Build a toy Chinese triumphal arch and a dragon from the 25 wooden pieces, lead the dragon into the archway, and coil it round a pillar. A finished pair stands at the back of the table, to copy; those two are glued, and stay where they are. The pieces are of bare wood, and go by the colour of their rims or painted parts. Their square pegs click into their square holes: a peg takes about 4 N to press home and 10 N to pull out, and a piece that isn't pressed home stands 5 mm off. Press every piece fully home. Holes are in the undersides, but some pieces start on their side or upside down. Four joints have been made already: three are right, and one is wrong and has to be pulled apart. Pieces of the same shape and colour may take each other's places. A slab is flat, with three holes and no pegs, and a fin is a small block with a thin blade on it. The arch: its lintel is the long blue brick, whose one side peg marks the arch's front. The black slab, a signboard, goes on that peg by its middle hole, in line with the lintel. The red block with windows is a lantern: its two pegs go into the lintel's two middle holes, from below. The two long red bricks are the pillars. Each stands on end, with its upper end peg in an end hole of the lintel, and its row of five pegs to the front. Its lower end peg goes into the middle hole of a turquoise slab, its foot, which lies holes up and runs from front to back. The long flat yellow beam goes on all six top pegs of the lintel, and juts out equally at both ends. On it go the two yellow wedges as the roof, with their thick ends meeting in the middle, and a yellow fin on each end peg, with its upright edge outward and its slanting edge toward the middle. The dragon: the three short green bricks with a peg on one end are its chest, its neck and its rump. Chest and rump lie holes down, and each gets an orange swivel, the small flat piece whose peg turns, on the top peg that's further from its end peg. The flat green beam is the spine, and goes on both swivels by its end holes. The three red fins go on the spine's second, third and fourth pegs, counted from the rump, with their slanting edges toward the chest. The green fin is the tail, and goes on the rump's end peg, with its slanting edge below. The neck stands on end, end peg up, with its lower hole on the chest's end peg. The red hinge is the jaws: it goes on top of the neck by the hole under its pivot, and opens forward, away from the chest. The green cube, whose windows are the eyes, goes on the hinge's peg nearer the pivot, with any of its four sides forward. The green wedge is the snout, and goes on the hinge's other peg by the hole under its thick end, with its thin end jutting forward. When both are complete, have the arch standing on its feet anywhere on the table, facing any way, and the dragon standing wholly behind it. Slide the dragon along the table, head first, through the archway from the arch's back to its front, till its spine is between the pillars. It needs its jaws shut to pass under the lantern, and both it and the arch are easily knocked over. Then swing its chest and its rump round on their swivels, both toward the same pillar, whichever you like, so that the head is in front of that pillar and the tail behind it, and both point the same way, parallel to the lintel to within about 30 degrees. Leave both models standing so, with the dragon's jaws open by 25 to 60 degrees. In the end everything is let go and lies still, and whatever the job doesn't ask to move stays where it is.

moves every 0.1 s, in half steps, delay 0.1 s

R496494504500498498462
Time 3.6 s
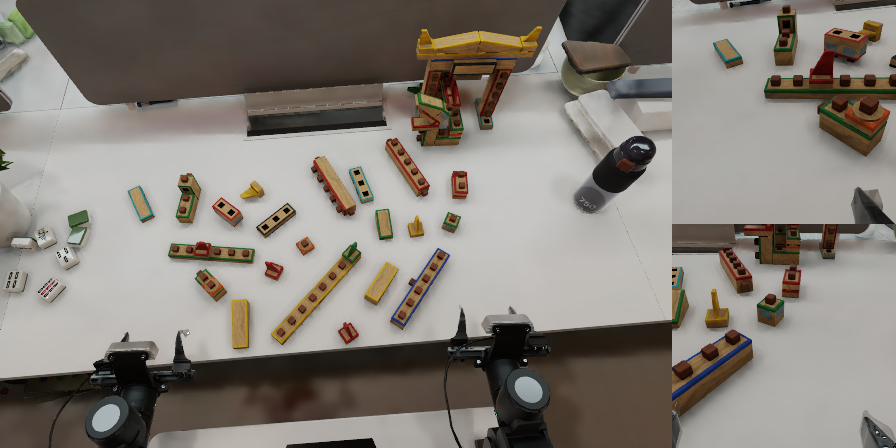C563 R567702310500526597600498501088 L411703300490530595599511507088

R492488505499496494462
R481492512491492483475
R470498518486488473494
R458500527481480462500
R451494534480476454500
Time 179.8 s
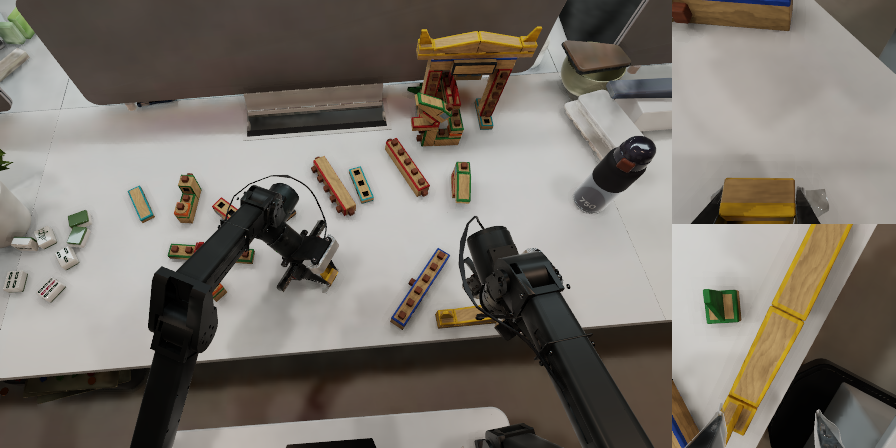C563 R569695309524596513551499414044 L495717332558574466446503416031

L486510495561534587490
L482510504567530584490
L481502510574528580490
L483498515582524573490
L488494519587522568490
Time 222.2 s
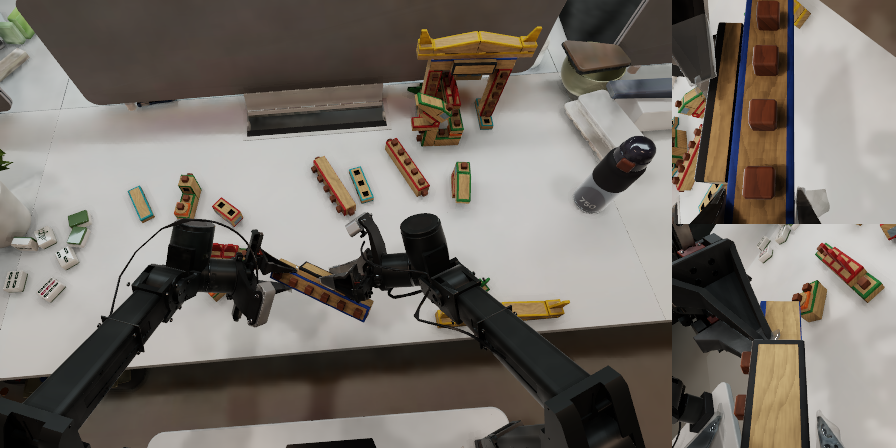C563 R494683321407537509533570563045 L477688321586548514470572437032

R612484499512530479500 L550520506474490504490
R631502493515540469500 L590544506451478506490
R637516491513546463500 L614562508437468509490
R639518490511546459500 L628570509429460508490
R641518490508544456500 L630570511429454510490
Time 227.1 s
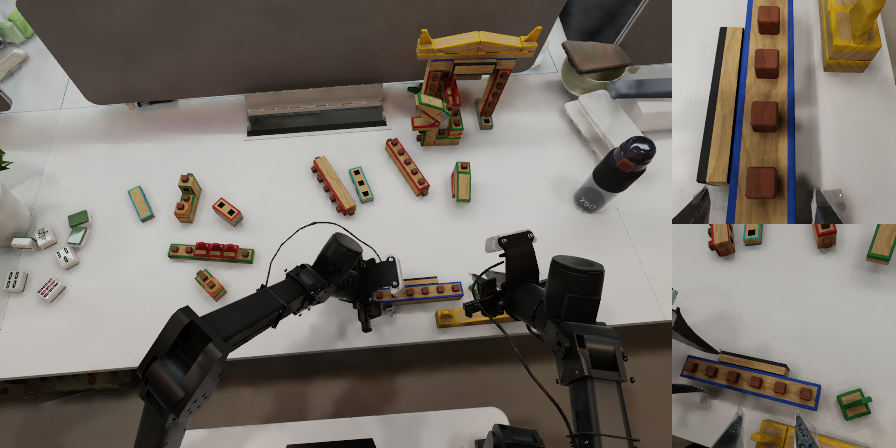C563 R559679318468570564594516529025 L526720323573568506509499400049

R502506500 L496506498
R500506500 L496506498
R506516502484514505500 L486482497496494506500
R511526507473528510500 L476456496491488509500
R521544512455556514500 L425442504477456516500
R527558514443576515500 L379442512462428523500
R533568517439592511500 L344468515453406528500
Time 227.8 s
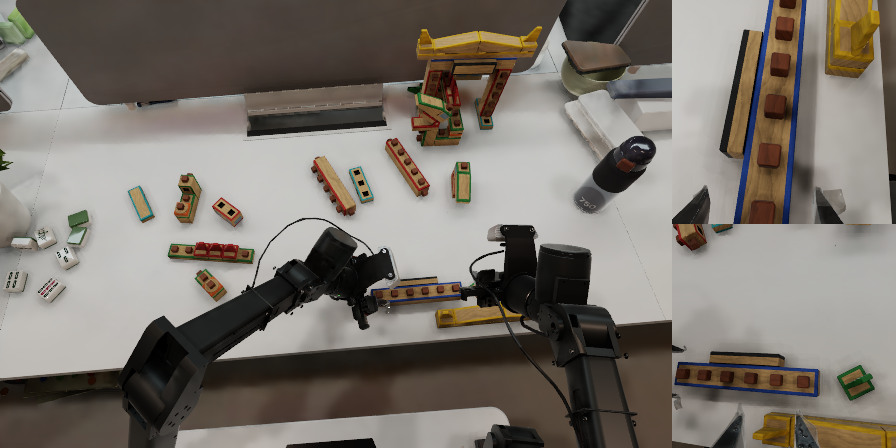C563 R562685321480582553597525498025 L515709325566574514531490406049

R537570515441600505500 L337490510449398528500
R539572515450606494500 L335502506452392526500
R541572513455608484500 L333504508456390524500
R539572511469588481500 L331504506462390523500
R538572507479568482500 L331504504464390523500
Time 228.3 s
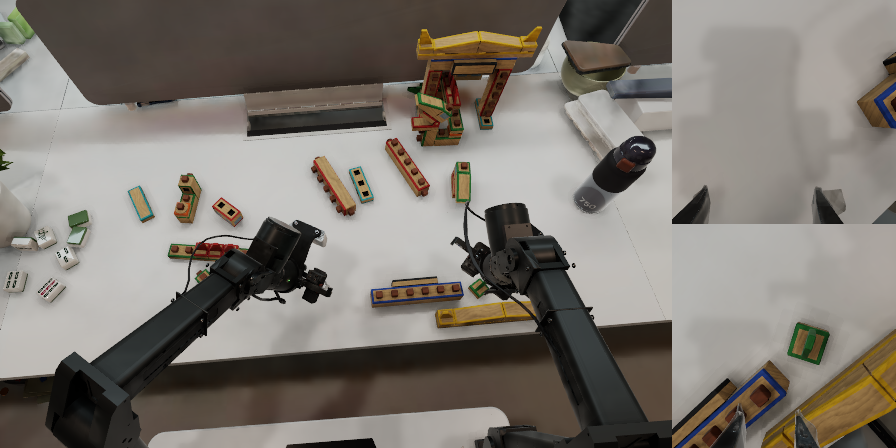C563 R568700327510596524572510431025 L482706328536589528588477458049

R524544502491538489500 L331504504470388522500
R512518499497518494500 L331504502474388522500
R506504497498506496500 L331510504482390523500
R506504495498504496500 L333518502486392525500
R506504495 L367536501490414521500
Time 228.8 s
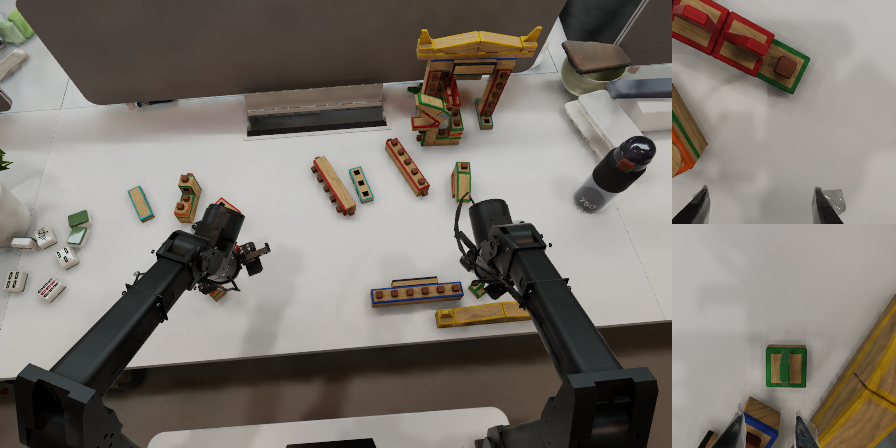C563 R571707328520597516556502417025 L444706332498597525590490543049

R508504495 L400552500493438517500
R507504493 L446538495493468511500
R507504493 L474518494495486508500
R509504493 L489504493498496506500
R509504493 L491504491498498506500
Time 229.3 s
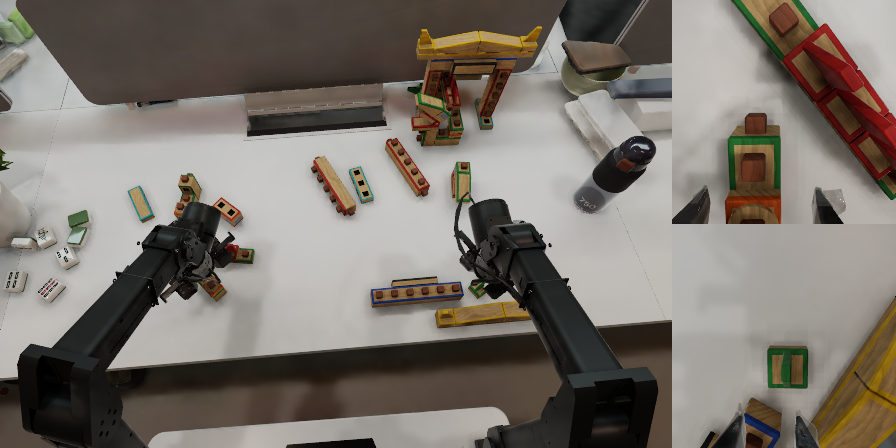C563 R571707328520597516556503417025 L428712333484597519570498572049

R507504493 L491504491498498506500
R507504493 L489504491496498506500
R509504493 L489504491496498506500
R509504493 L489504489496500506500
R507504493 L489504489496500506500
R507504493 L489504489496498506500
R507504493 L489504489496498506500
R507504493 L489504489496498506500
R509504493496502496500 L489504489496498506500
R507504493 L489504489496500506500
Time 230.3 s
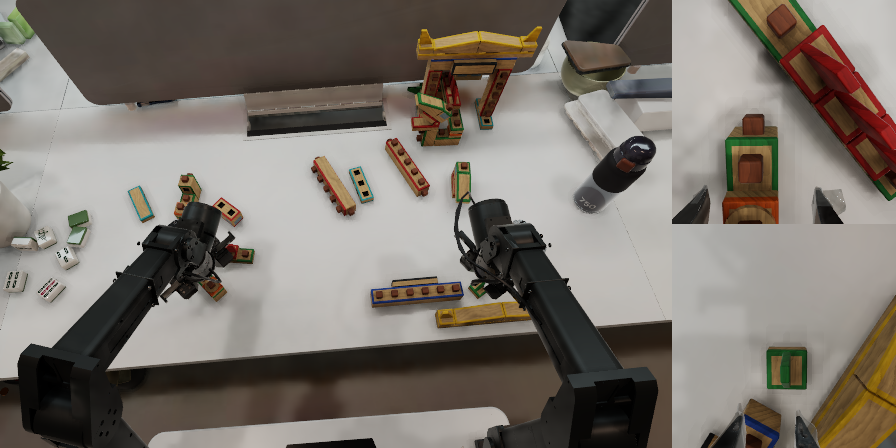C563 R571707328520597516555502417025 L429712333484597519570497572049

R504504494 L489504489496498506500
R502504494 L489504489496498506500
R502504494 L489504489496498506500
R502504494 L489504489496498506500
R502502496 L489504489496498506500
R502502496 L491504491496500506500
R502502496 L495502494
R502502496 L496502496
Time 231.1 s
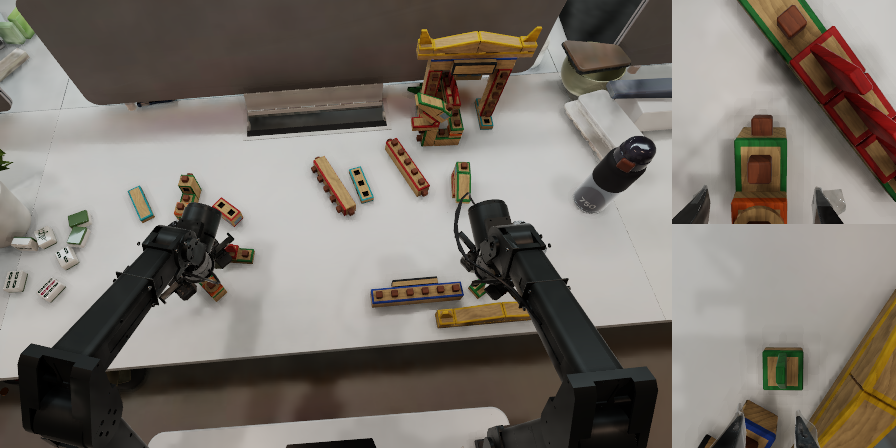C563 R571707328521596516555502417025 L428712332482597518569499572049

R502502496 L498502498
R502502496
R502502496
R502502496
R502502496
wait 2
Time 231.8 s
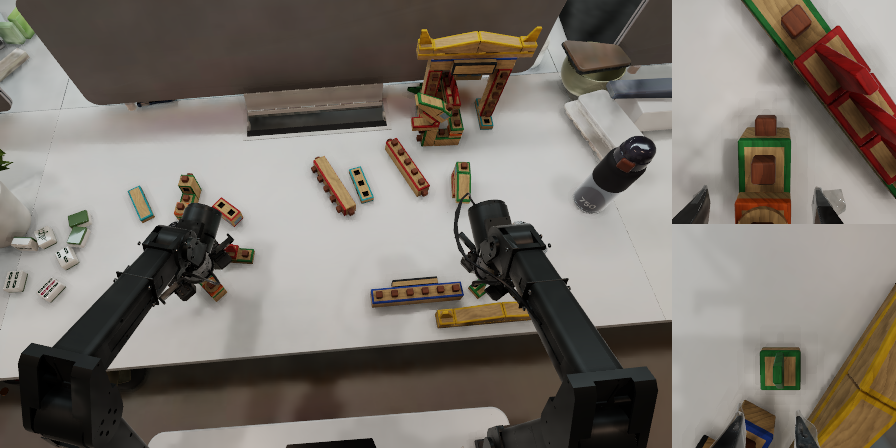C563 R572707327521596515555501417025 L427713332481597517569501572049

hold
R506526502 L496524504
R509550507 L491548507
R511560511 L489560511
R511556515 L491556515
R505532512 L495534514
R501510510 L499512508
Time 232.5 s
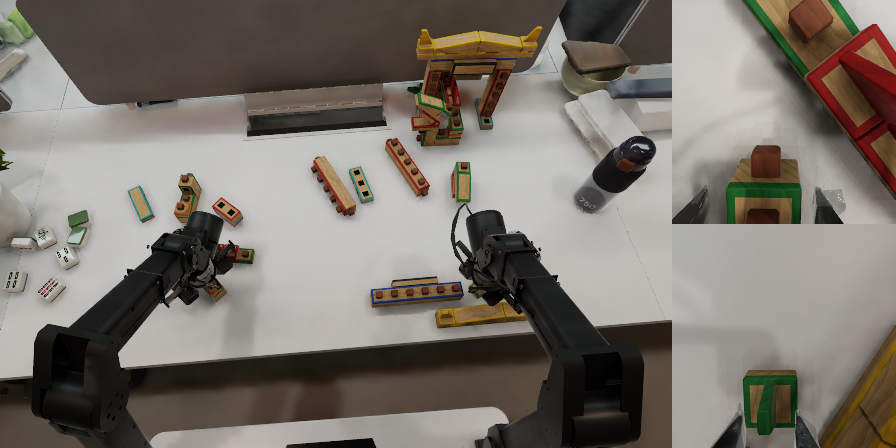C563 R574719328522597513554499416025 L425724333480597516569502572049

R499498508 L502500504
R500500504
R500500504
R500498504
hold
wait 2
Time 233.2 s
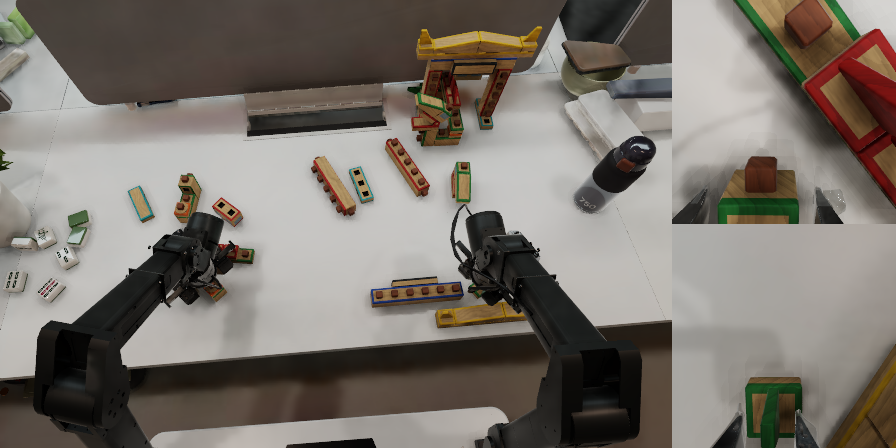C563 R574719328522597514555500416025 L425724334480597517569501572049

hold
hold
hold
hold
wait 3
R498500500500500500475 L500500500500500500470
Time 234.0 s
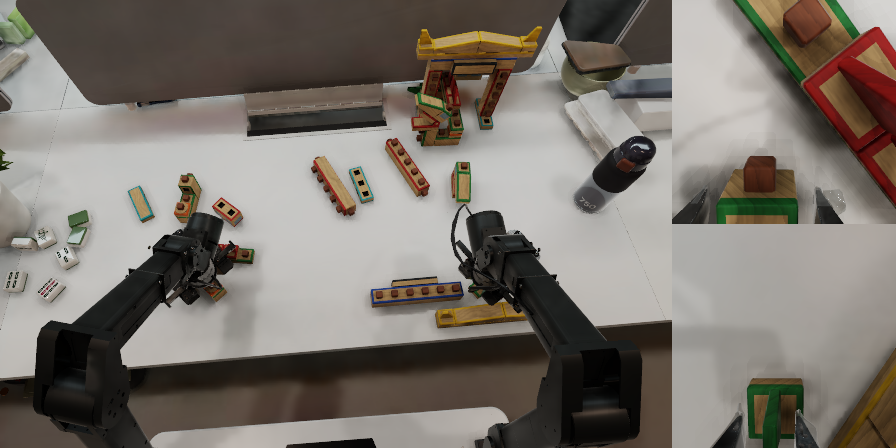C563 R574719329522597515555500417025 L425724334481597517569501572049

R498500500500500500475 L500500500500500500470
R500500500500500500489 L500500500500500500483
L500500500500500500489
L500500500500500500489
L500500500500500500489
R492470499500492504496 L514474497502514496490
R484440497499484506496 L529450492503528490490
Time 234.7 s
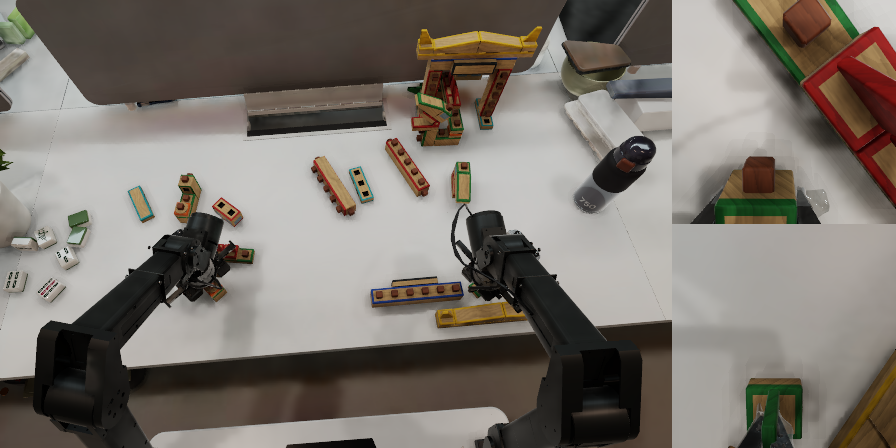C563 R573717329521597515556501417005 L426723334482597518571500571031

R453406490499452516496 L565440485506562480490
R423392481496422524496 L596446478508590473490
R402400478500400528496 L612452475517606469490
R394416475503390530496 L614454478525610470490
R394432475512388529496 L612452481532608473490
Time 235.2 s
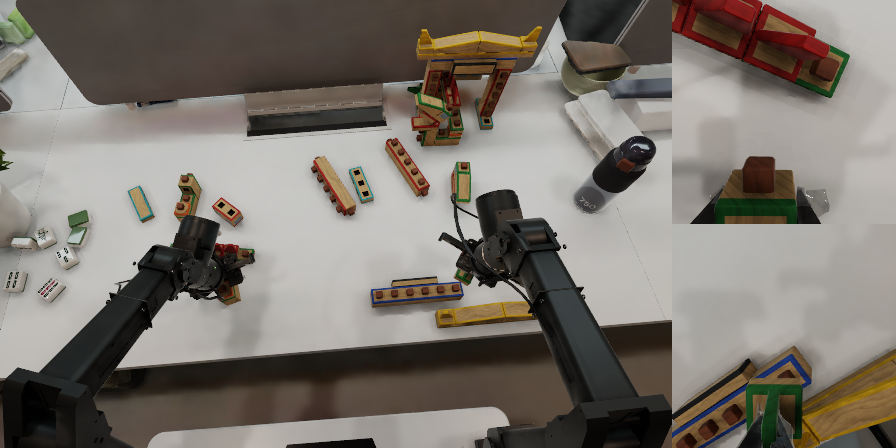C563 R559696328496597522587515453005 L443711329514595527596480522031

R394438477520388530496 L612452481539608471490
R393442479528388530496 L610450479547606472490
R393442481533390533496 L610450479553604470490
R393442481541394536496 L610446479559600469490
R391444481547396536496 L608446477563598467490
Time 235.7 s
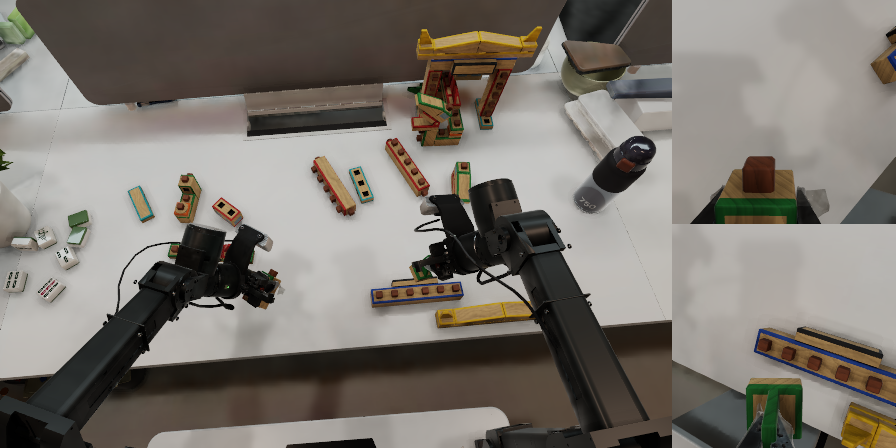C563 R535681324454587518585536539006 L468701324557578525572467439031

R391450483553400539496 L604446477567590468490
R393454485559402543496 L598448478567584468490
R395472485562408545496 L576462482552564474490
R395486485566412548496 L555470487538546479490
R409510486551436538496 L530478497521524486490
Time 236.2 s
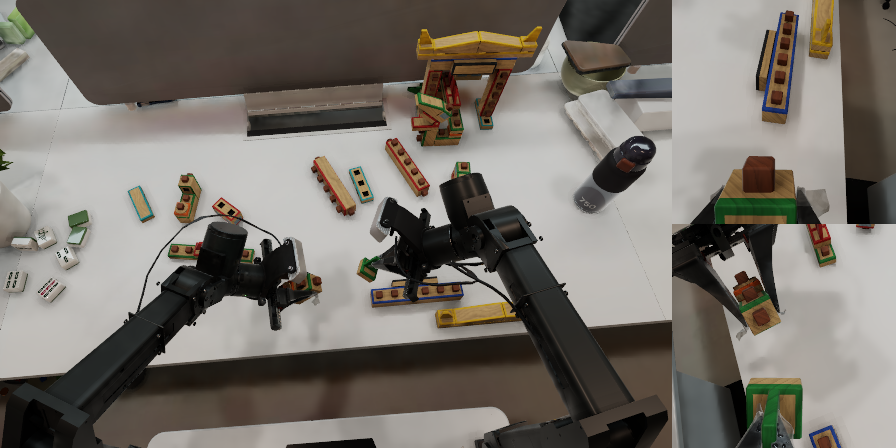C563 R512673321422563503521521595006 L488692319583555511517494402031

R427524490536458529496 L516486499511512491490
R458514494519478518496 L510490499504506494490
R482500498507490511496 L508492499502506496490
R492494495501496506496 L508492499500504496490
R494496496 L508494497500504496490
